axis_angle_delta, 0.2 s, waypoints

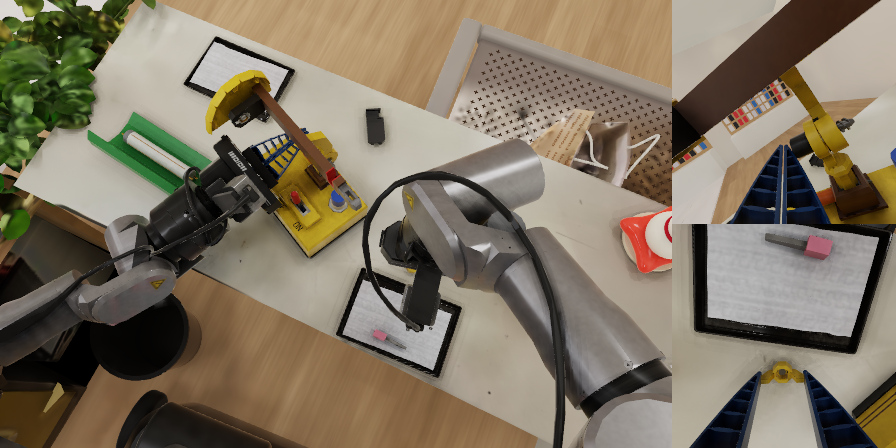R 418 -210 29, -6 1 -100, -15 99 2, 41. L 509 3 123, 83 -52 18, -38 -78 -50, 1. Camera 228 -157 758, 27 10 -96, 35 -94 0

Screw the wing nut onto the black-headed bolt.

right position: 0.6 1.2 3.3; rotation: 0.92 -0.17 -0.35 8.9; gripper: 0.0
left position: 0.0 0.0 0.0; rotation: 0.59 -0.50 -0.64 0.1; gripper: 0.2
